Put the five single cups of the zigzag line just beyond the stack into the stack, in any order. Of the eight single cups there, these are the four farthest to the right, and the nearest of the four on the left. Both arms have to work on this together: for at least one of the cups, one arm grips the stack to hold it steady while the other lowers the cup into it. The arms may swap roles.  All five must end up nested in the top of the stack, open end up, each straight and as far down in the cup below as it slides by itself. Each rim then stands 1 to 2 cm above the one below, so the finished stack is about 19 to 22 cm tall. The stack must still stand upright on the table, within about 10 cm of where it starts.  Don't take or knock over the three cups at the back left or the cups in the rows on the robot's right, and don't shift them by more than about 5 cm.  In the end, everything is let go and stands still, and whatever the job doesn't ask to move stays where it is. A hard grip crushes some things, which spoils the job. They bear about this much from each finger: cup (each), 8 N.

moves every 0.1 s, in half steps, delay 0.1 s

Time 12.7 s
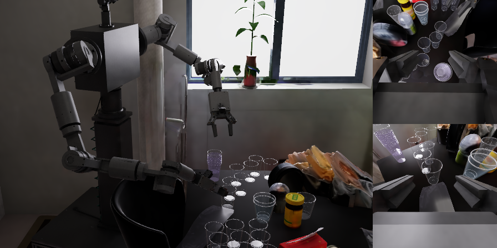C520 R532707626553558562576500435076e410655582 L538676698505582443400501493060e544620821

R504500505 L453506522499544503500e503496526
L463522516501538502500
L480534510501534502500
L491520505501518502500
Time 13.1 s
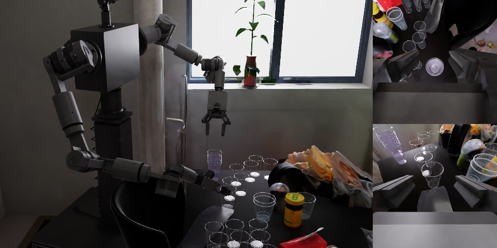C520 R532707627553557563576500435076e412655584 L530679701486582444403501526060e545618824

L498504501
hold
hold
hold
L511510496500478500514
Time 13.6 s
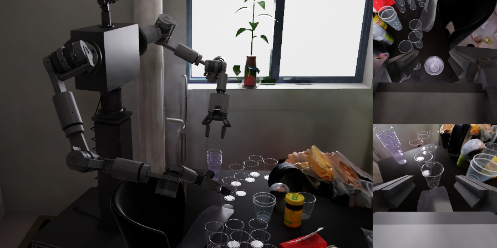C520 R532707627553557563576500435076e412655584 L531680701485582445404501527060e545619824

L523520492503456501514
L524526491502452499511
L524524489502452499500
L523526492504452500500
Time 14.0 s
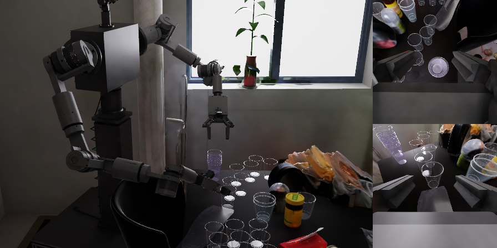C520 R532707627553557563576500435076e412655584 L537684699505583444401499489072e541625822

L523526492504452500500
L520526490502452499500
L520526490502452499500e453546449
L521528492503452501500
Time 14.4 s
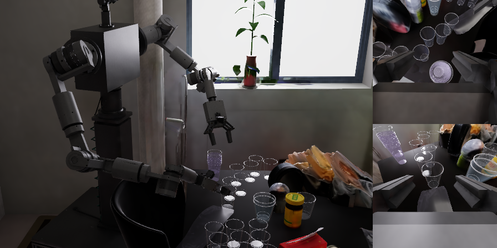C520 R532707627553557563576500435076e412655584 L542690697525584451412498453072e533633812

L518528491503452501500
L516528492504452500500
L517526494503452501500
L517526494503452501500
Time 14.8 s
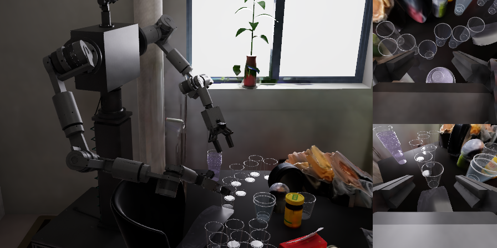C520 R532707627553557563576500435076e412655584 L546696696539585466437498423072e523638798

L517528494503450501500
L516526492503450501500
L514528493504452500500
L516532492503474501500
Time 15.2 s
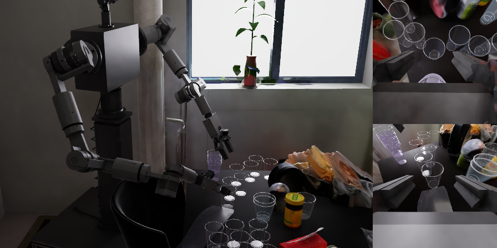C520 R532707627553557563576500435076e412655584 L551703695548586486472500404072e515639786

L520538490
L513524495e511492500
L502506499e511492500
L502498499
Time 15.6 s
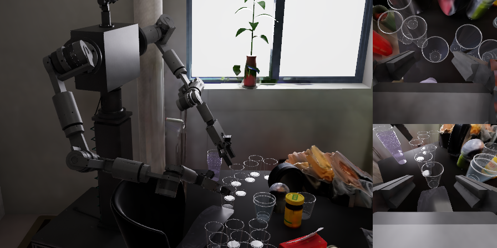C520 R532707627553557563576500435076e412655584 L553708694548587487474500403072e513637781

hold
hold
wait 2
L507512495
L514522493
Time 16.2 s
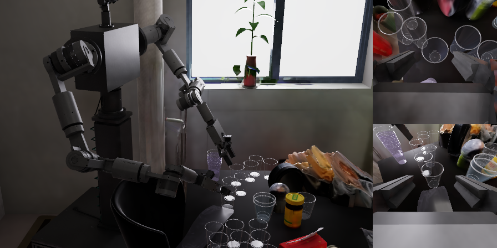C520 R532707627553557563576500435076e412655584 L554709694548587487474500403072e513637781

L518530491
L521536492
L517534494e509490495
L515528494e511488494
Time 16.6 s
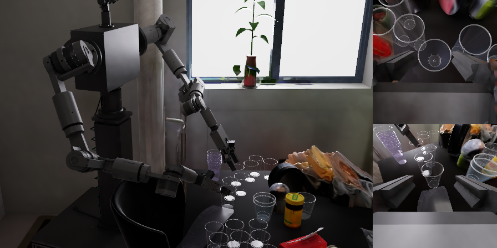C520 R532707627553557563576500435076e412655584 L557716692548587487474500404072e513636780

L514520497
L510514498
L504508499500500500488
L502504499500500500488
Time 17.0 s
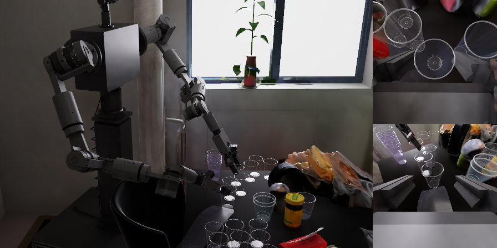C520 R532707627553557563576500435076e412655584 L560719692548587487474500403071e514635779

L499502498500500500491
Le511492500
Le511492502
hold
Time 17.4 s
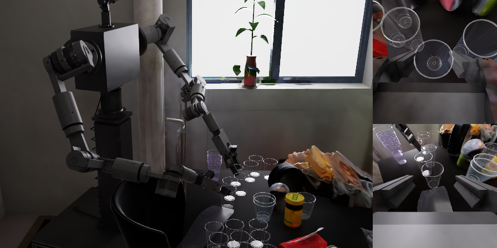C520 R532707627553557563576500435076e412655584 L560720691549586487474500403060e514634778

hold
hold
hold
hold
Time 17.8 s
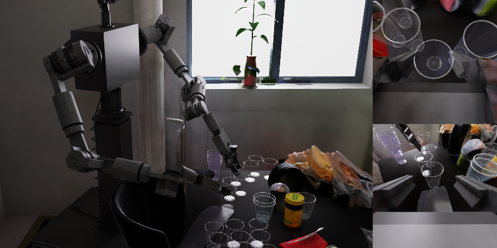C520 R532707627553557563576500435076e412655584 L560720692548587487474500403060e515634778

hold
hold
L498476501
L496452501
L496440500500518500500
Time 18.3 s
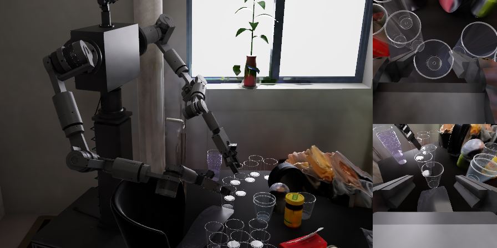C520 R532707627553557563576500435076e412655584 L559715691548587487474500404060e517633780

L493436498500536500500
L494438502500540500500
L492440503500544500500
L489442504500546500500
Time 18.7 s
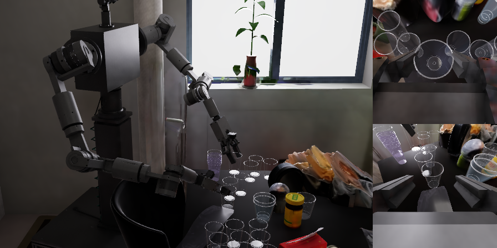C520 R532707627553557563576500435076e412655584 L557701691542587473445501416060e527630790

L487442505498546501500
L481442505498546501500
L479444508500546500500
L474448510500546500500
